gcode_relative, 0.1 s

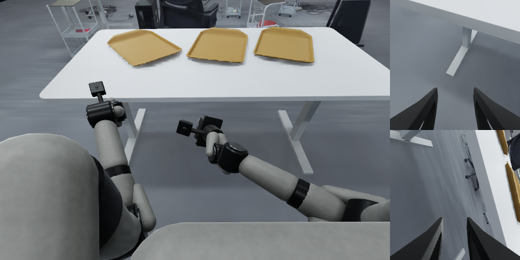R 562 47 -2, 85 33 -41, 50 -30 81, 25. L 599 392 12, 69 37 -62, 43 -90 -6, 39. Base. Camera 65 61 490, 69 1 -72, 0 -100 -1

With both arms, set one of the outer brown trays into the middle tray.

T1 G91 G1 X-1.3 Y23.4 Z8.2 A-3.4 B-1.4 C4.0 S26.2
T2 G91 G1 X1.9 Y7.0 Z11.3 A-0.4 B-0.3 C1.8 S40.0
